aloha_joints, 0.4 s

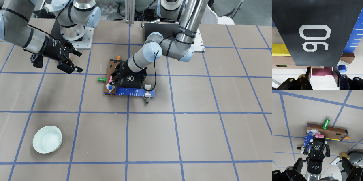R joints 71 -95 117 -89 -55 53, 409 -209 217, -13 66 -74, -98 -19 0, 87. L joints -111 -115 -124 -19 53 249, 383 -88 54, -6 -62 -78, 100 -6 -3, 52. Camera 891 -2 803, -51 5 -86, 1 100 5
[-1.934, -2.002, -2.166, -0.330, 0.931, 4.340, 0.59, 1.242, -1.655, 2.037, -1.551, -0.966, 0.922, 0.99]

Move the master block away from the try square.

[-1.901, -1.855, -2.155, -0.509, 0.926, 4.379, 1.00, 1.242, -1.655, 2.037, -1.551, -0.966, 0.922, 1.00]
